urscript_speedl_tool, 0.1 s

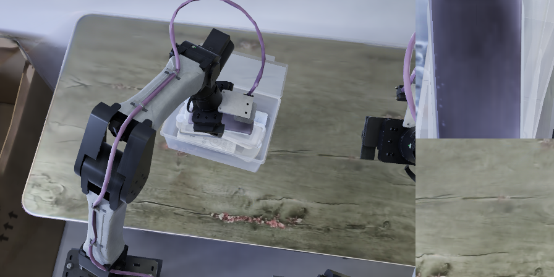R 320 637 246, 6 89 46, 99 -1 -11, 90. L 31 852 375, 29 95 -8, -21 -2 -98, 71. Camera 949, 0 93 36, 100 0 0

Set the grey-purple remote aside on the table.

speedl(in_tool([0.000, 0.000, 0.000, 0.00, 0.00, 0.00]), a=5) # right
rq_move(0) # right
speedl(in_tool([0.000, 0.000, 0.000, 0.00, 0.00, 0.00]), a=5) # left
rq_move(55) # left
